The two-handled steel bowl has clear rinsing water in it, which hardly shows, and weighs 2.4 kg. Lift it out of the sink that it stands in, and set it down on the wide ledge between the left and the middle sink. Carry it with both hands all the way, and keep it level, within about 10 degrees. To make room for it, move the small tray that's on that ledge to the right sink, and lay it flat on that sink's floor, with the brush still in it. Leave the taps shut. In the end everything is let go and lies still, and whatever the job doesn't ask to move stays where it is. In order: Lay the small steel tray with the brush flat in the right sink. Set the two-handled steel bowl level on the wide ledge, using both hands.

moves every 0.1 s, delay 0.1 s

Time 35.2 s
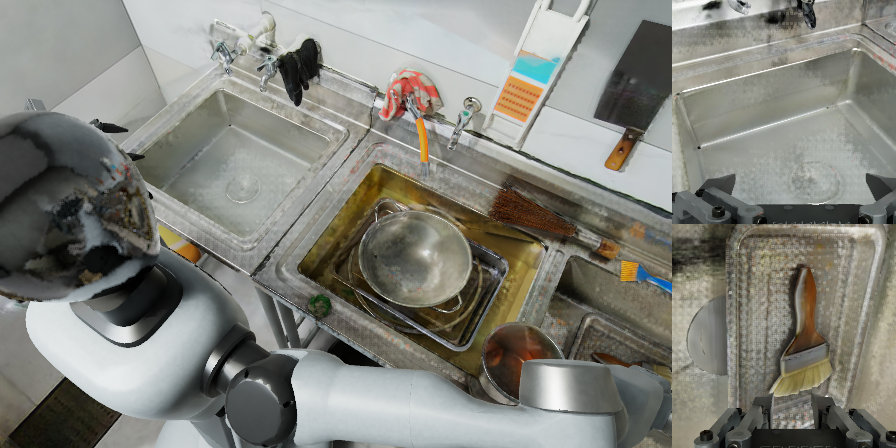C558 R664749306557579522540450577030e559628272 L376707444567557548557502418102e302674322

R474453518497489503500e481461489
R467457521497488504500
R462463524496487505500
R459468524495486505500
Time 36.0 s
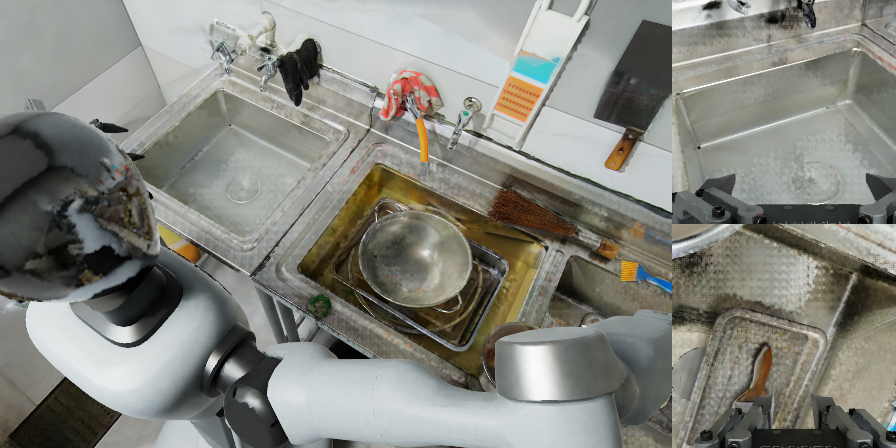C558 R639721322538588528517464592030e545602272 L376707444567557548557502418102e302674322

R481491514497494502500
R473492516495491504500
R470488521495490503500
R480492514497494502500
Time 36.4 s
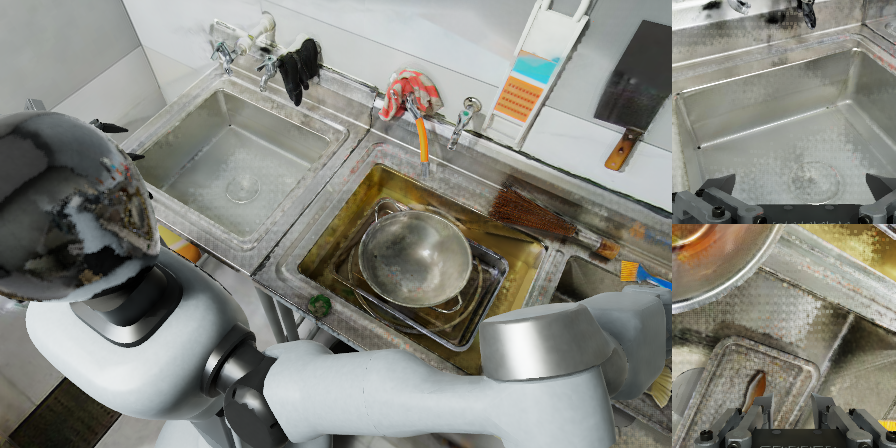C558 R629718328531591526508470595030e541597275 L376707444567557548557502418102e302674322

R479494513496494502500
R473494515494492503500e493493504
R468492520494490503500e492492505
R479494514497493502500
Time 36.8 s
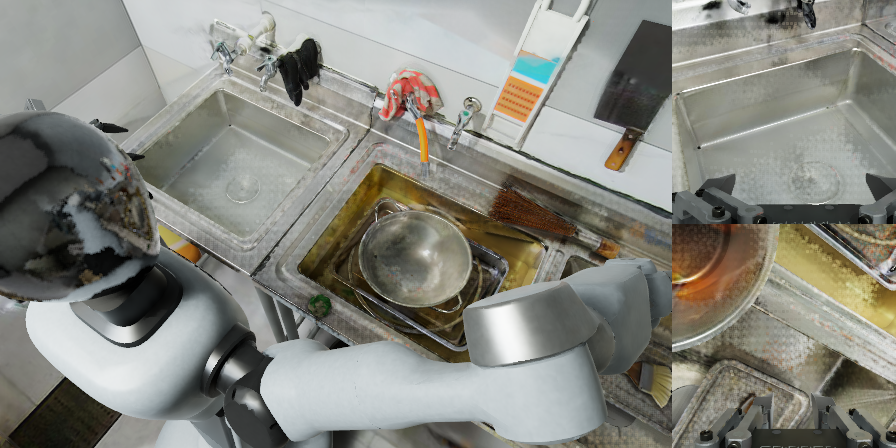C558 R619715334525594522499477597030e538594278 L376707444567557548557502418102e302674322

R478495512496493502500
R471495512494492502500
R466493517493491502500
R477496510495494502500e496496502
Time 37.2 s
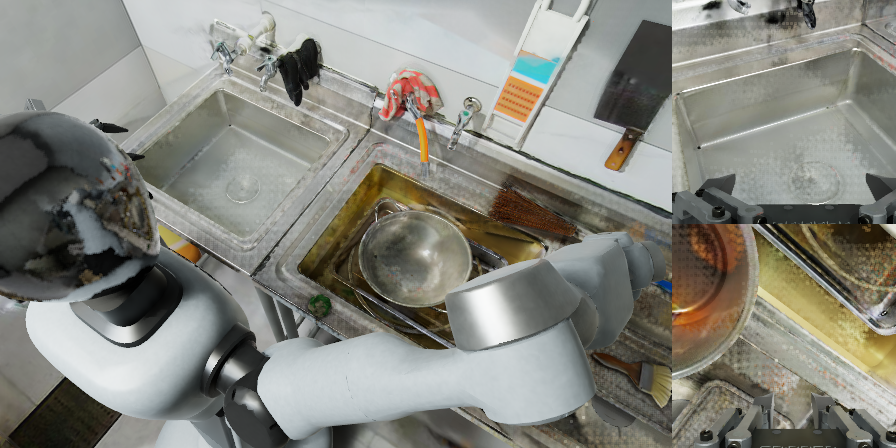C558 R609713339520596518489484598030e535590281 L376707444567557548557502418102e302674322

R477496508495494502500e496497498
R469496508494493502500
R463494511494491502500
R475497506496494501500
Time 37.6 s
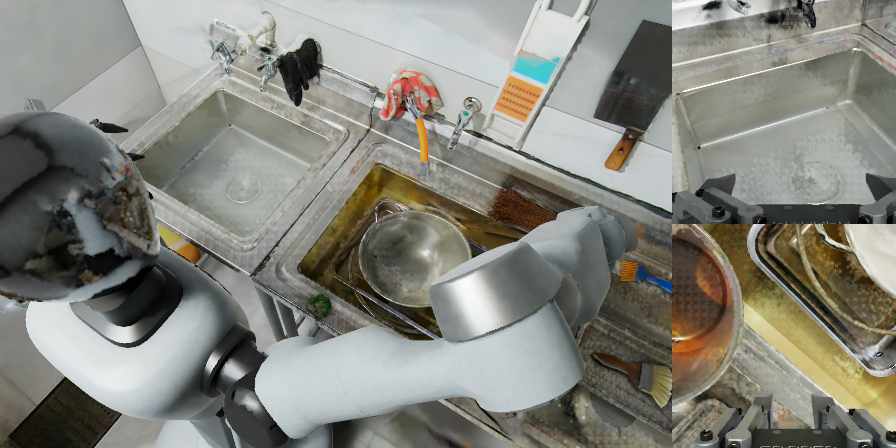C558 R598711342516598511480492598030e531588283 L376707444567557548557502418102e302674322

R476498503495495501500
R468497501494493501500e492494498
R462496503493492501500e490493496
R474498502496495501500
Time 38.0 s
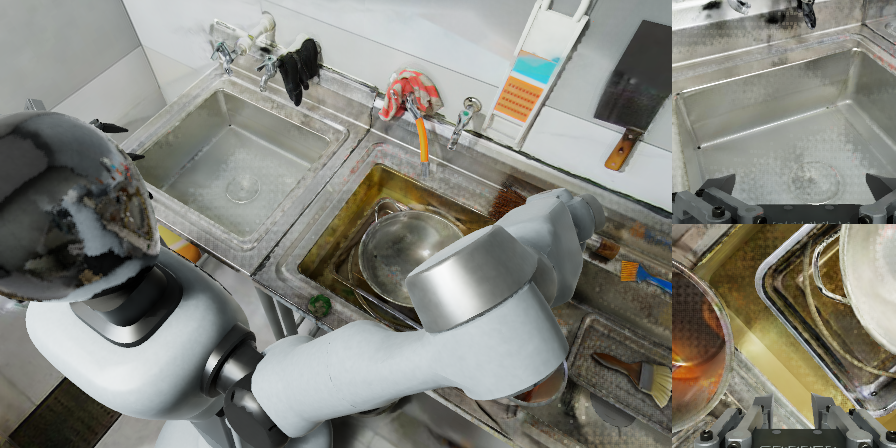C558 R586710343514599505472500596030e527584285 L376707444567557548557502418102e302674322

R475500501496495501500
R470500497495494500500
R468500498495494500500e491494498
R474500497495495500500e496497495
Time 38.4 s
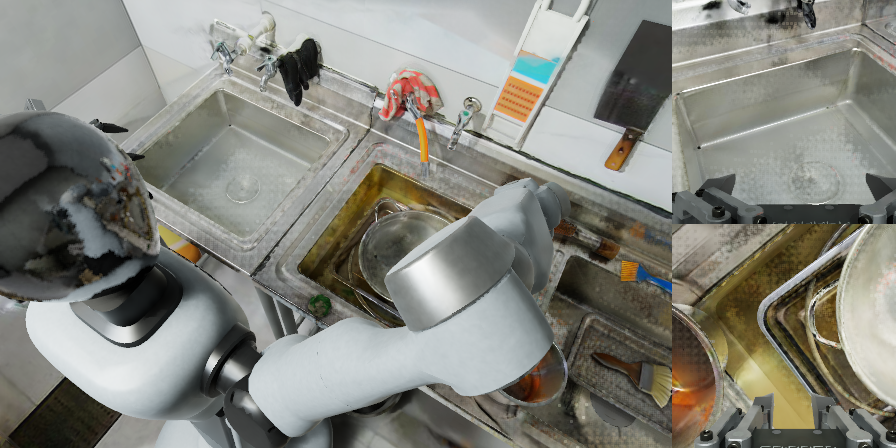C558 R575710343513599499465506593030e524582285 L376707444567557548557502418102e302674322

R479502499497496501500
R482503499498497501500
R486503498
R489502498499498500500e502502494
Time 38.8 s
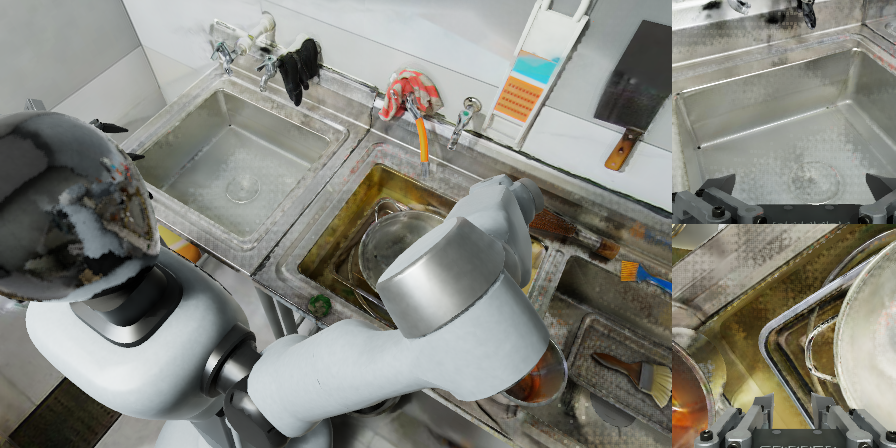C558 R567711342512599495461509591030e522581284 L376707444567557548557502418102e302674322

R491502498e505503492
R492502500499499500500
R493501499
R494501499499498500500e504503495
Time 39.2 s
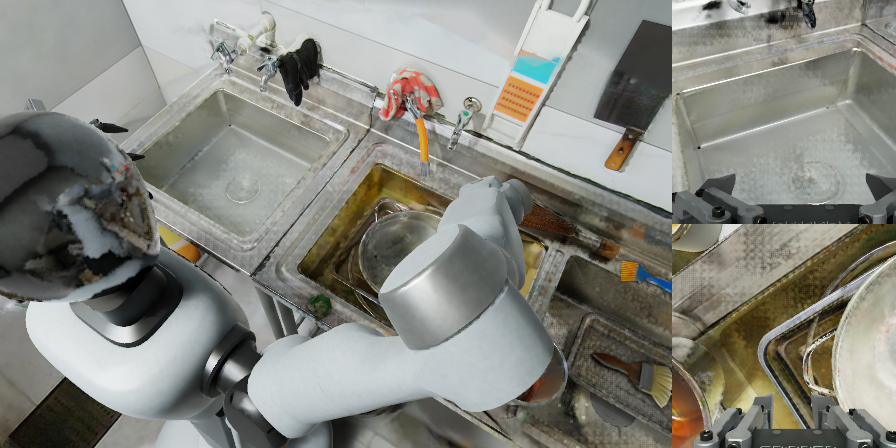C558 R564712341513599494459510591030e523582283 L376707444567557548557502418102e302674322

R494501499e507504493
R494501501
R495501500
R497500500
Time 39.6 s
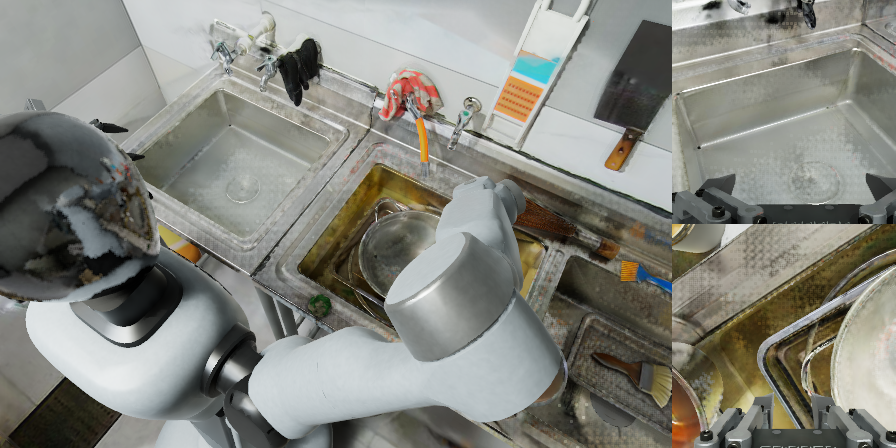C558 R562712341513599494458511590030e524582281 L376707444567557548557502418102e302674322

hold
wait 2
L501500501501501501500e499500502
L504501504502503503500e498498508
L509501509504506506500e495496517
